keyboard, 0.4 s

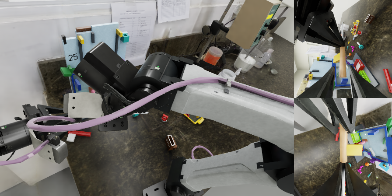R -46 375 257, -36 86 36, -17 -43 89, 5. L -118 380 240, 76 17 62, 4 95 -31, 28. Camera 597, 15 74 66, 98 -20 0

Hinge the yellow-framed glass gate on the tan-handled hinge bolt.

R> x5 L> d7 f5 w1 k1 e1 x1
